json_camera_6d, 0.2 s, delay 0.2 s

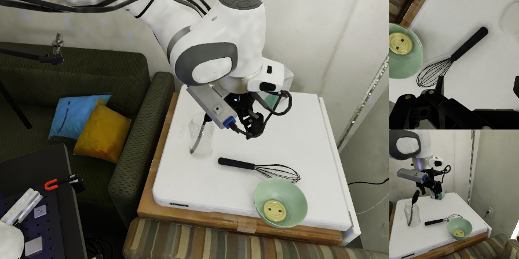R 118 -8 681, 13 59 80, -50 -66 56, 87. Camera 739, 0 -67 -74
{"arm": {"position": [0.118, -0.008, 0.681], "rotation": [-0.857, 0.472, -0.207, -0.499, -0.658, 0.563], "gripper": 0.087}}

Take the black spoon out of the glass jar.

{"arm": {"position": [0.084, -0.056, 0.685], "rotation": [-0.886, 0.450, -0.111, -0.418, -0.673, 0.610], "gripper": 0.088}}
